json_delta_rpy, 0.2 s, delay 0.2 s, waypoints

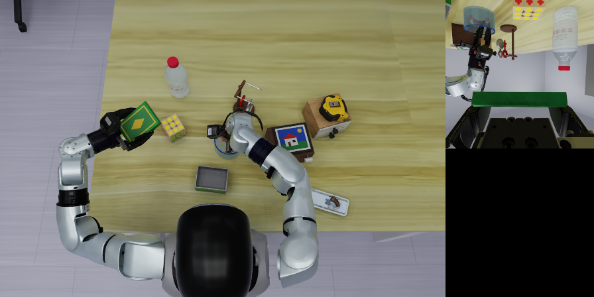R 356 -7 30, 20 19 -96, -98 -3 -20, 10. L 321 207 191, 58 -77 -26, 80 60 0, 71. Camera -32 7 975, 35 0 -94, 4 -100 2

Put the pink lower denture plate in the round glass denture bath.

{"right": {"position": {"x": -1.3, "y": 0.0, "z": -2.9}, "rotation": {"roll": -0.4, "pitch": -0.2, "yaw": 0.2}, "grip": 0.00}, "left": {"position": {"x": 0.1, "y": 0.1, "z": -0.1}, "rotation": {"roll": 0.2, "pitch": 0.0, "yaw": 0.1}, "grip": 0.69}}
